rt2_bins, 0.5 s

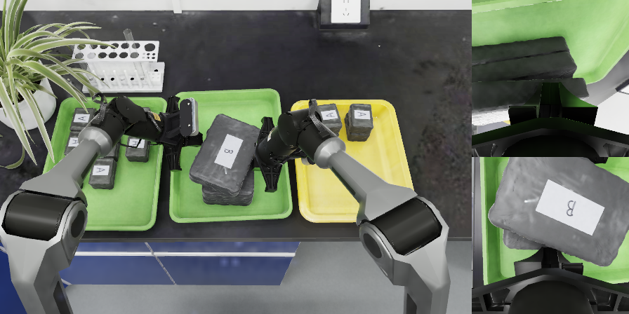R 395 -30 89, 14 31 -94, 99 4 16, 0. L 443 110 114, 25 -58 -77, 96 7 26, 0. Camera -25 6 896, 48 1 -88, 2 -100 -1

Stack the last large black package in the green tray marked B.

0 127 124 128 127 129 128 255 126 133 127 128 129 127 255
